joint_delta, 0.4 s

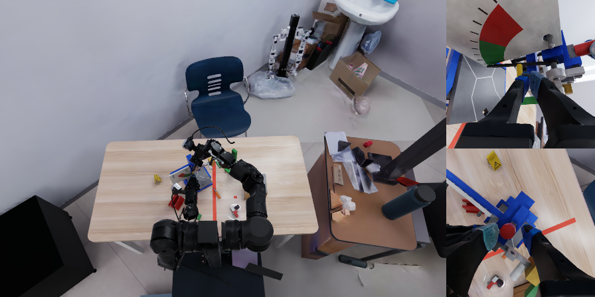R joints 77 2 -68 55 67 19 -67, 399 91 278, 21 47 -85, 92 -40 1, 28. L joints 12 -6 18 99 -72 10 -15, 345 102 202, 98 -2 -17, 15 -40 91, 0. Camera -178 -35 1368, 50 -1 -87, -3 -100 0

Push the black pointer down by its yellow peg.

R500500500500500500500499 L517512509492509502487501
